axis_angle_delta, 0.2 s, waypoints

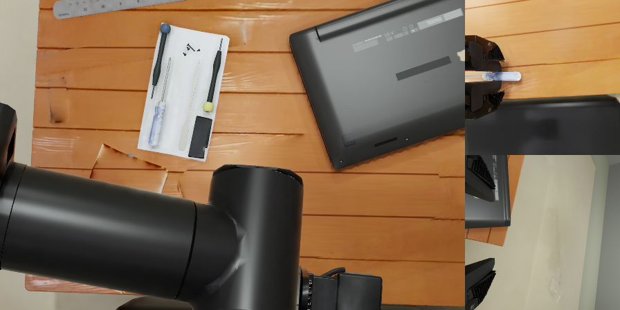R 493 -345 183, 81 20 -56, 25 -97 3, 82. L 216 21 28, 0 0 -100, -100 8 0, 14. Camera 284 -1 836, 10 7 -99, 2 -100 -7

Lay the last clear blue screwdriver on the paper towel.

left position: 5.1 2.3 3.8; rotation: 0.00 0.01 1.00 15.5; gripper: 0.0
